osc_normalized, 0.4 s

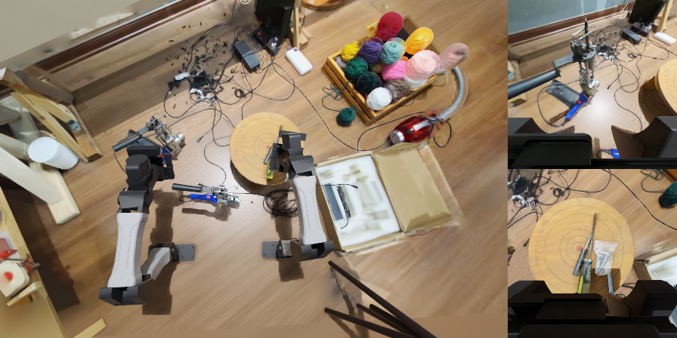R 333 -209 228, 41 0 -91, -12 -99 -6, 56. L 334 250 230, 74 0 -67, 1 -100 1, 73. Camera 107 -33 1079, 25 -8 -97, -2 -100 8

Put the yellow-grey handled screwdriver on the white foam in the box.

[-0.004, 0.104, -0.050, 0.060, 0.315, -0.122, -0.51, 0.000, 0.000, 0.000, 0.000, 0.000, 0.000, -0.98]
